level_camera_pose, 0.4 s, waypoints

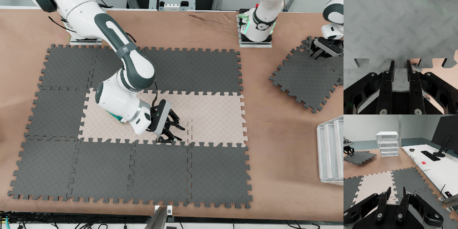R 26 810 195, 75 61 -24, -31 0 -95, 42. L 780 979 674, -2 100 -1, -75 -1 66, 25. Camera 1041, -1 95 32, 100 1 0
R507702299575561476469500405042 L695745419498600499425499566025

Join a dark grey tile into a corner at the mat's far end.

R506702299575561476469500405042 L668744386499600500453500588001
